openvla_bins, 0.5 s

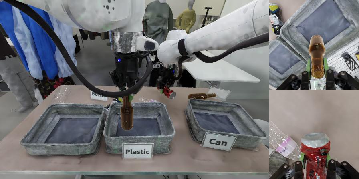R 189 8 723, -3 84 55, 88 -25 42, 44. L -28 24 422, -3 83 56, 83 33 -44, 29. Camera 494, 3 -83 -56

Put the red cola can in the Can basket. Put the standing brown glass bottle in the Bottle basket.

155 120 91 127 162 150 11 102 91 99 129 133 131 0
